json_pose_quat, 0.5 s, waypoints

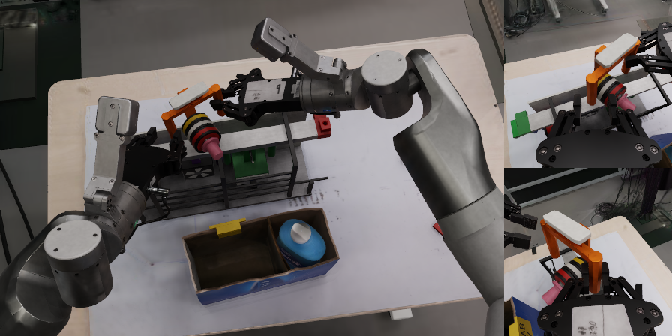R 571 -19 297, 25 89 -37, 94 -31 -13, 14. L 505 73 318, 79 -32 -52, -30 -94 12, 31. Camera 175 -16 1030, 35 -5 -93, -13 -99 0
{"right": {"position": [0.571, -0.019, 0.297], "rotation": [0.369, -0.693, -0.455, -0.420], "gripper": 0.014}, "left": {"position": [0.505, 0.073, 0.318], "rotation": [0.129, 0.866, -0.105, 0.472], "gripper": 0.031}}

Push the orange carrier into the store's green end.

{"right": {"position": [0.572, -0.019, 0.299], "rotation": [0.369, -0.692, -0.454, -0.423], "gripper": 0.000}, "left": {"position": [0.523, 0.067, 0.302], "rotation": [0.134, 0.868, -0.106, 0.467], "gripper": 0.027}}
